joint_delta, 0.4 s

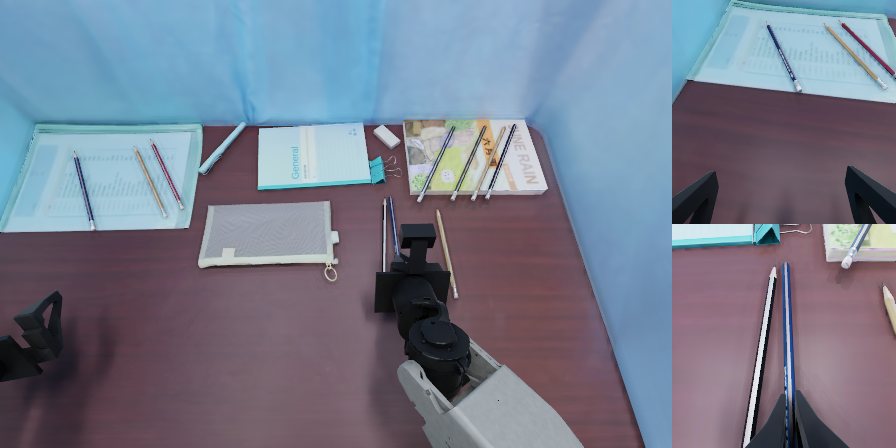R joints 19 -30 24 114 -39 -27 -35, 440 -176 14, 77 2 -64, 1 -100 -1, 6. L joints -45 28 3 -127 34 17 -25, 352 342 90, 85 15 -51, 17 -99 0, 79. Camera 250 -69 553, 43 -1 -90, -1 -100 0

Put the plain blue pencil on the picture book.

R500502500499504499493494 L500500500500500500500501
